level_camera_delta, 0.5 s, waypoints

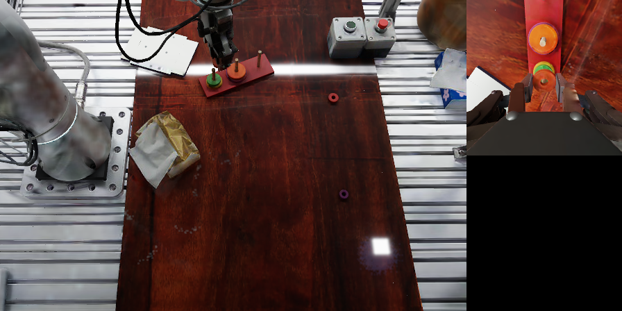R -35 751 539, 0 100 0, 40 0 -92, 30. Camera 847, 0 93 38, 100 0 0

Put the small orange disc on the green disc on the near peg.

R489500495499500499470
